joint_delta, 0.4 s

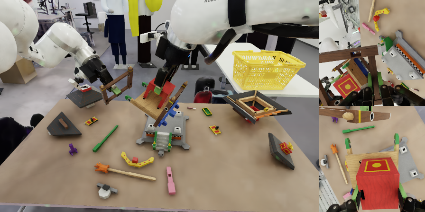R joints 27 -5 14 -113 11 126 -27, 441 16 281, 14 29 -95, 91 -42 0, 69. L joints -10 20 10 -95 -49 74 -117, 504 196 215, -52 -70 -50, 56 17 -81, 12. Camera -101 18 577, 82 1 -57, 3 -100 2

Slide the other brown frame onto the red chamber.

R500500500500500500500460 L490465504438435533366488
